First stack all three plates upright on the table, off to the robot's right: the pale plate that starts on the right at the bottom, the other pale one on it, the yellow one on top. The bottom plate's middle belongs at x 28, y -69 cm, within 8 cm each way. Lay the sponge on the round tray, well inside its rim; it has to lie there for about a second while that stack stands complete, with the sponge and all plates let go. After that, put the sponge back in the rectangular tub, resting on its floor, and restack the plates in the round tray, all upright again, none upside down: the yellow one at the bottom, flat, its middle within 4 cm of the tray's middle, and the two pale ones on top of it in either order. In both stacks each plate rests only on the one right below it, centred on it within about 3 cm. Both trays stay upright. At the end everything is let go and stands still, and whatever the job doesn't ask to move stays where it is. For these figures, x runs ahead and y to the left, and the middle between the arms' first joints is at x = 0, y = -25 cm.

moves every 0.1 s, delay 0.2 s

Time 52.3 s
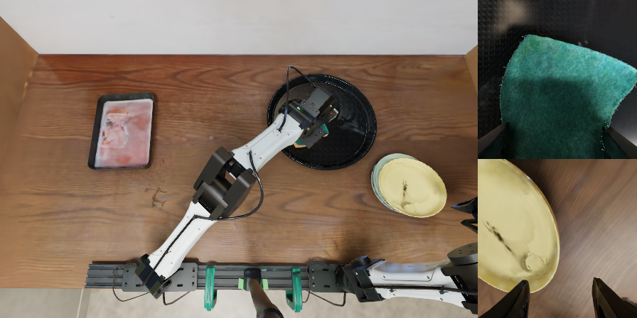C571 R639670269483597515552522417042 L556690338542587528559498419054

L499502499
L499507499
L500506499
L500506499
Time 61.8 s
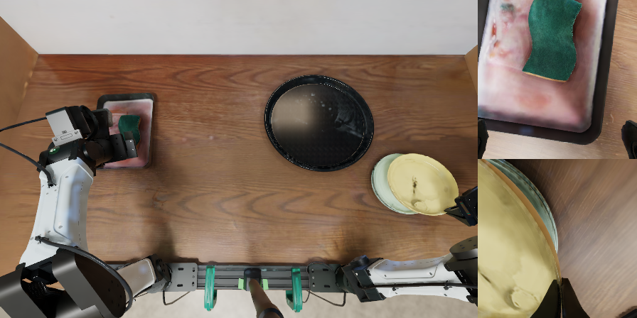C571 R637676272480597511551520416002 L417665315493586551598498518091

R505484504503500496498
R505485504503500496498
R503488503502500497498
R501494502
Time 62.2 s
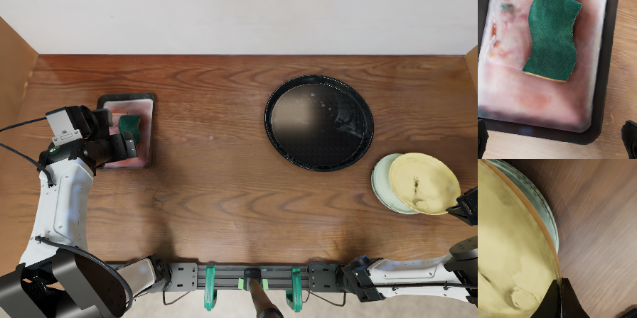C571 R638673273482598512551519416002 L417665315493586551598498518091

R500499502
R499500501
hold
R490498511501498501498
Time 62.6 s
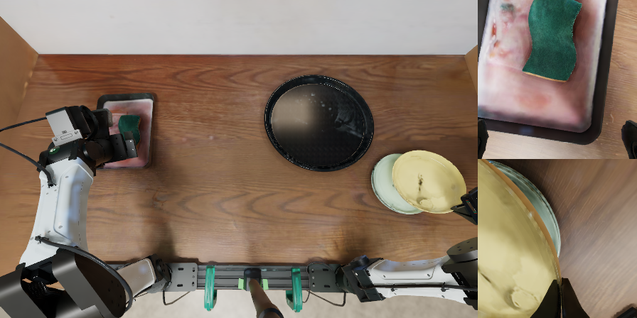C571 R638672273484598512552519416002 L417665315493586551598498518091

R482494521502496501498
R467493538503492502498
R456493548504491503498
R449499555505491504498
R446505556504492506498
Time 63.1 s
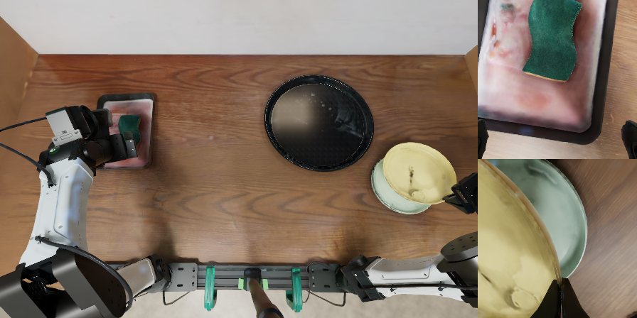C571 R630670284482598512560521423002 L417665315493586551598498518091

R446510555504492506498
R445513554503492507498
R445516554502493507498
R447518555500493508498
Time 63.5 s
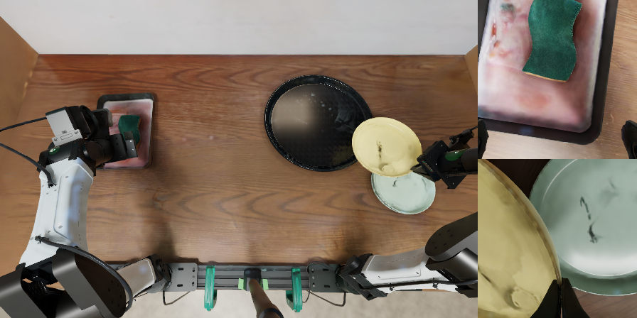C571 R612669304478596516570527434002 L417665315493586551598498518091

R449517558501493507498
R450516559502492507498
R454528553501493506498
R459541547501494506498
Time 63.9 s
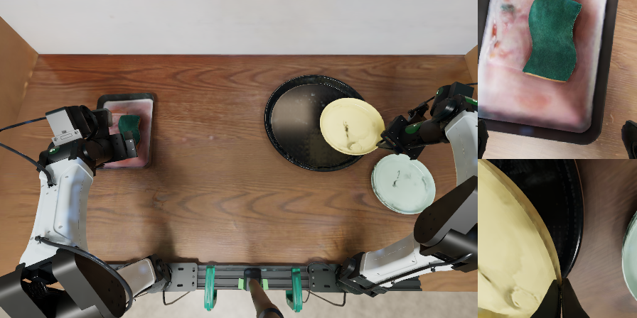C571 R594672323472595515577532445002 L417665315493586551598498518091

R475552527498497504498
R489555510496500503498
R498545500496502503498
R499540492494502503498
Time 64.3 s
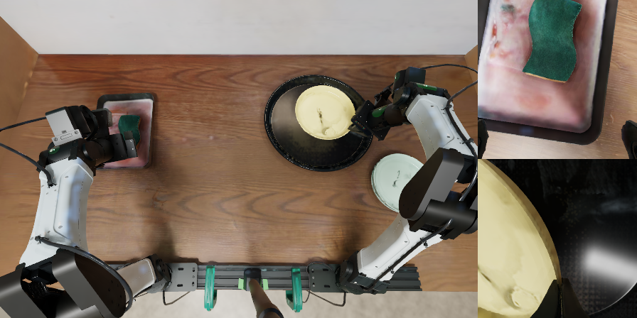C571 R584682337468593518580537452002 L417665315493586551598498517091

R499535491494501503498
R499533493494501502498
R499529492494500502498
R499526490494500502498
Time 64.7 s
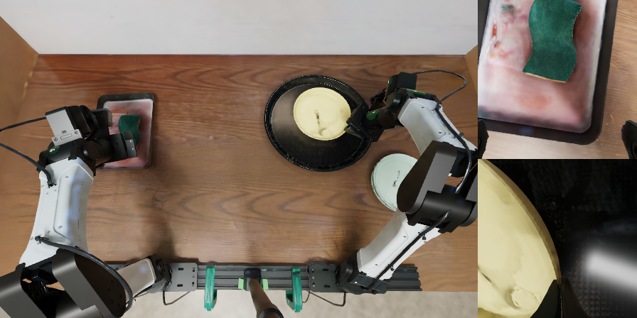C571 R584687338468593519579537451002 L417665315493586551598498517091

R499522491495500502498
R499521491495500502498
R499521491495500502498
R499521491495500502498
